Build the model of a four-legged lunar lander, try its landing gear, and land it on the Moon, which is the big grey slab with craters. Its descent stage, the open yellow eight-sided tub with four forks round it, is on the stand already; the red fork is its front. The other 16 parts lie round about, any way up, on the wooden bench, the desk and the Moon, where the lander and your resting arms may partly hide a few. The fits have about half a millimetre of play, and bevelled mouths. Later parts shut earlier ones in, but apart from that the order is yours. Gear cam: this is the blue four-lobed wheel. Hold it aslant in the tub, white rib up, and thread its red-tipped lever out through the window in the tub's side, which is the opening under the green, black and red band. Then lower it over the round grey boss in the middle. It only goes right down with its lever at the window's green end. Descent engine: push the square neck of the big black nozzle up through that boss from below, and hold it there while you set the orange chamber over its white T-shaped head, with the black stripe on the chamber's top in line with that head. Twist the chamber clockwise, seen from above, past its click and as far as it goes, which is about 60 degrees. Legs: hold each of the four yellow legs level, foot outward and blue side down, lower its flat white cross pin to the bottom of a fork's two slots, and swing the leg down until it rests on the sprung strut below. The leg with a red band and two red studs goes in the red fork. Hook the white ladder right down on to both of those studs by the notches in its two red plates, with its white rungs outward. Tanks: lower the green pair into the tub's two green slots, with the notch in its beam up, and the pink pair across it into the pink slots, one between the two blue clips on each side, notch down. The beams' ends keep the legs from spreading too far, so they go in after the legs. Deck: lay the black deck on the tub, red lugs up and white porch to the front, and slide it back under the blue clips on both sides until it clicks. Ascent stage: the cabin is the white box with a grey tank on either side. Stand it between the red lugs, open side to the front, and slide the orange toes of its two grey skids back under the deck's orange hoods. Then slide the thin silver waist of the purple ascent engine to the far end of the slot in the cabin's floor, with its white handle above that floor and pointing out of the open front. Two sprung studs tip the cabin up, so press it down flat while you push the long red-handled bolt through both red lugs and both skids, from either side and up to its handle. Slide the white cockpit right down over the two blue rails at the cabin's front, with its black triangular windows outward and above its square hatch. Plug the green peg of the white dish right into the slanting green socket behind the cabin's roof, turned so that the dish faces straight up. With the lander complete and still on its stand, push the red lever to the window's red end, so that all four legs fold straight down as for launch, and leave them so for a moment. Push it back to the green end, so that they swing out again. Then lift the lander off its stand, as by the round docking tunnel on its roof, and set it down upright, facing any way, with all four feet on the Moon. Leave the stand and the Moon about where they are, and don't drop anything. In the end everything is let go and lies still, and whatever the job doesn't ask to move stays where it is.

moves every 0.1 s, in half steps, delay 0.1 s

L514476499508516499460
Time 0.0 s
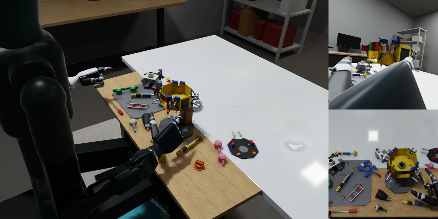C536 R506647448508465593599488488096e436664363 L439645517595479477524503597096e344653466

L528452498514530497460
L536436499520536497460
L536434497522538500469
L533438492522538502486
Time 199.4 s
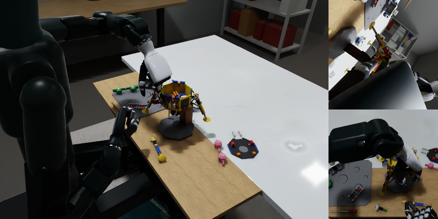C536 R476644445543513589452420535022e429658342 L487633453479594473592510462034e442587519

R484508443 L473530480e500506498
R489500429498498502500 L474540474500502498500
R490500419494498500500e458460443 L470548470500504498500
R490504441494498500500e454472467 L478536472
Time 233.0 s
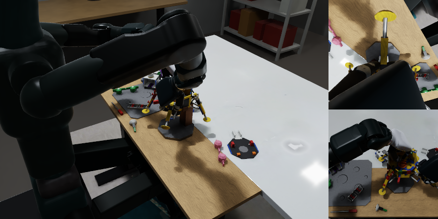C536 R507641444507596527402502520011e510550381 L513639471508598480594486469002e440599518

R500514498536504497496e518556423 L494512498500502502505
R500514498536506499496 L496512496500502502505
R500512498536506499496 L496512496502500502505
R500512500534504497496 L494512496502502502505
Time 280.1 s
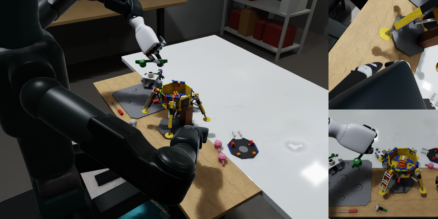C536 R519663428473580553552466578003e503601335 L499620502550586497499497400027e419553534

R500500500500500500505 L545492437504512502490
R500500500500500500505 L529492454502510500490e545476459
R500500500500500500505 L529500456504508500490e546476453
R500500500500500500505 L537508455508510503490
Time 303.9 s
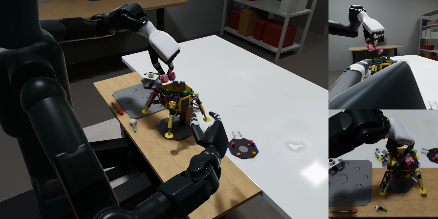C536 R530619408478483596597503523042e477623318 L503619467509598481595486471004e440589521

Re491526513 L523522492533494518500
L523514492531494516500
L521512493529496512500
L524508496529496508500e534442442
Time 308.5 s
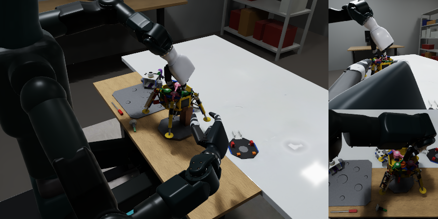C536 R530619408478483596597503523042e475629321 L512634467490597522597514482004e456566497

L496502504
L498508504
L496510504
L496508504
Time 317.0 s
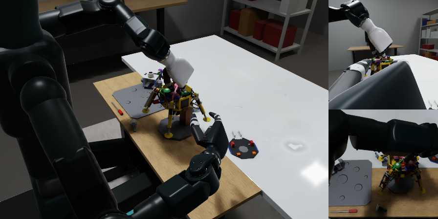C536 R530619408478483596597503523043e475629321 L512634467494594533598512483004e457564493

L498498494
L500504496
L500510498
L500510500
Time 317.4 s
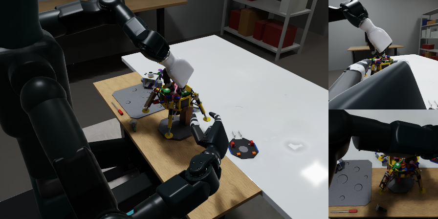C536 R530619408478483596597503523043e475629321 L512634467495593535598512483004e457564492

L498516502
L500500500
L500500500
L498500500
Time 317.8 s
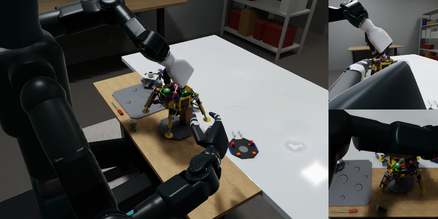C536 R530619408478483596597503523043e475629321 L512634467495593536598512483004e457564492

L496498498
hold
L498494502502500498500
L498490502504500498500
L498494502
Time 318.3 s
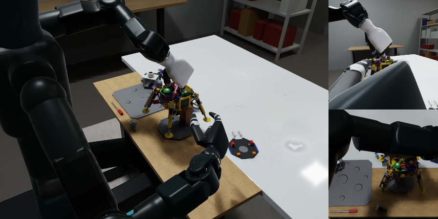C536 R530619408478483596597503523043e475629321 L512634467495593536598511483004e457564491

L498498502504500500500
L498504502
L498510502
L498508502
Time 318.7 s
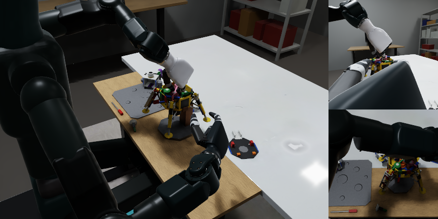C536 R530619408478483596597503523043e475629321 L512634467496593538598511483004e457564491

L498514502
L500500500
L500500500
L498500500
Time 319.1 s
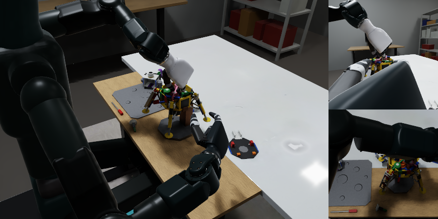C536 R530619408478483596597503523043e475629321 L512634467496592538598511483004e458564490

L498498500
hold
L498498502500500498500
L498496506
L497498508
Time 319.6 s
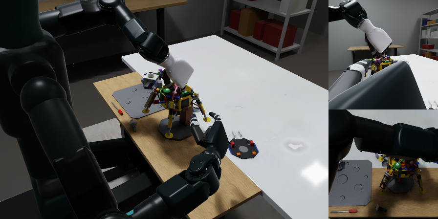C536 R530619408478483596597503523043e475629321 L512634467496592538598511483004e458564490

L498502504
L498506504
L498510504
L498510504
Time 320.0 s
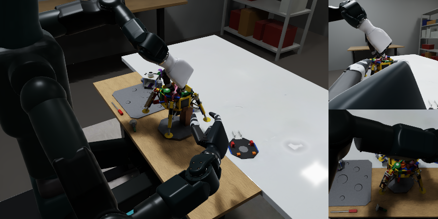C536 R530619408478483596597503523043e475629321 L512634467497592538598510483004e458564491

L498508506
L500500500
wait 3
L500500502
L500498502496500500500
L500496502
L498496500494500502500
L500494502
L500492504
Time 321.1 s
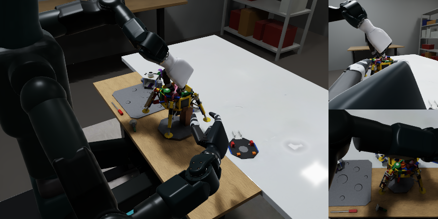C536 R530619408478483596597503523043e475629321 L512634467497593537598511482004e457564491

L500494506496500500500
L501494508
L502494506
L500496504
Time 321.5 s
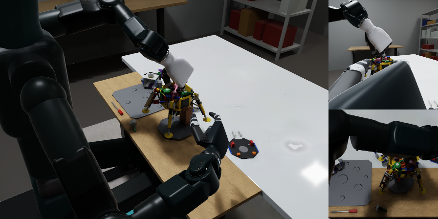C536 R530619408478483596597503523043e475629321 L512634467496593535598511482004e457564493

L500496504
L502494504
L500494504
L500496502
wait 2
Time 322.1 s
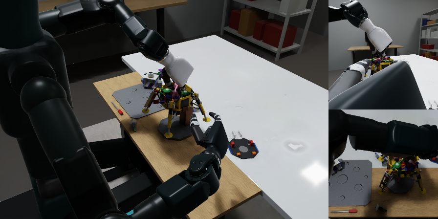C536 R530619408478483596597503523043e475629321 L512634467497594535598511481004e457564493

hold
L500502500
L500504502502500502500
L500506502
L500508498504500502500
L500510500
L498512502506500500500
L498512502506500500500
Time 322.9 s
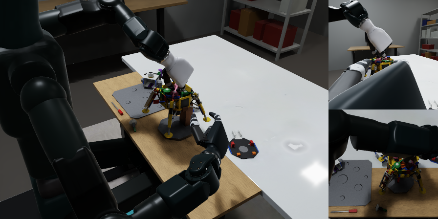C536 R530619408478483596597503523043e475629321 L512634468496593536598511482004e457564492

L498514502506500500500
L498516500506500500500
L498518500506500500500
L496518502
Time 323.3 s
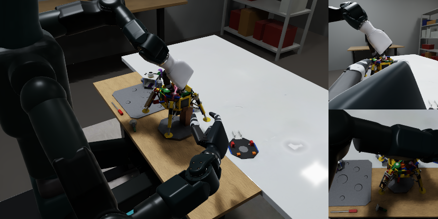C536 R530619408478483596597503523043e475629321 L512636467496592538598511482004e457565491

L494516502
L496512502
L496510502
L496508502
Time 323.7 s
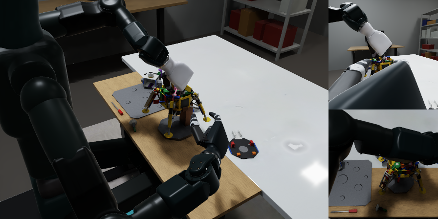C536 R530619408478483596597503523043e475629321 L512637467497592539598511482004e458566491

L496508502
L496508502
L496508502
L500500500500500500500
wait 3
R517514517493494510512 L500500500500500500522
R535530537488490521512 L500500500500500500522
R539518539491492519507 L500500500500500500511
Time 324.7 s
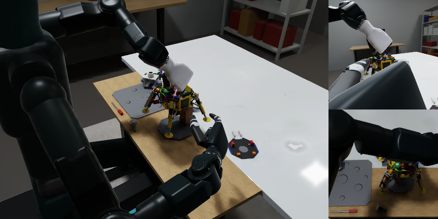C536 R531623410476486596596510525048e477629323 L512638468496592539598511482010e458566491

R545510539491496515500 L502496498500500500505
R547522542487496517500 L502496498
R547528542487498517500
R547528540485502515500 L502486494
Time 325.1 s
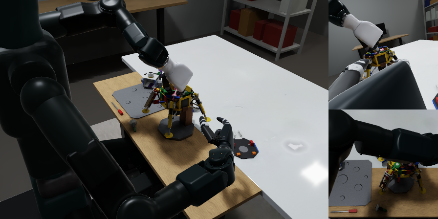C536 R539630417475492596593526526050e487627331 L512638468496592539598512483014e458566491

R545536539483504513500 L503474488
R543540539483504513500 L505464484
R530522530489502509500 L505472488
R526524530490504505500 L493464491496502500500
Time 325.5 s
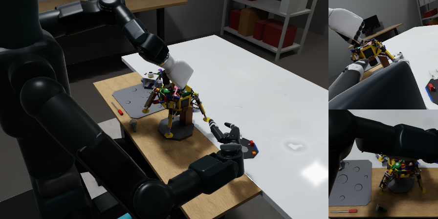C536 R548639423478501598590539520050e494626339 L512634466496592539598512483014e458563490

R532542532482506505500 L478452494492504501500
R534556535479508509500 L476440498490504501500
R526530530488506505500 L486452503494502500500
R526530530486506501500e524484532 L472464500488504503500
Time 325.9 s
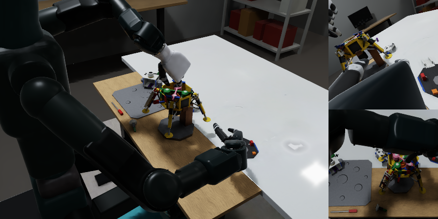C536 R553648428481512597589545511050e498625346 L508626465496594535597512480014e455558493

R530548528478508498500e525482536 L452468494479508509500
R534550529476508498500 L446466500477508506500e462468557
R536546533475508492500 L448474496473506506500e462476559
R533550539473506490500 L451482490471508506500
